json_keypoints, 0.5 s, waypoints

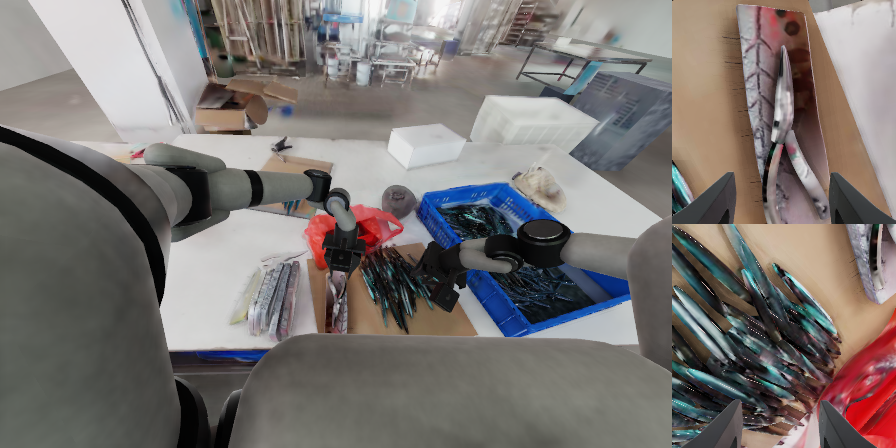R 359 -163 189, 16 39 -91, 38 82 42, 33. L 372 33 172, -41 7 -91, 15 99 1, 40. Base. Camera 65 62 676, 69 -2 -72, 1 -100 4
{"right": {"points": [338.9, -209.7, 298.0, 348.2, -185.4, 177.9, 368.8, -141.4, 200.3]}, "left": {"points": [421.4, 24.8, 280.5, 376.4, 62.7, 171.8, 367.2, 3.5, 171.5]}, "base": [0.0, 0.0, 0.000]}

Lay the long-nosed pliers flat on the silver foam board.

{"done": true}
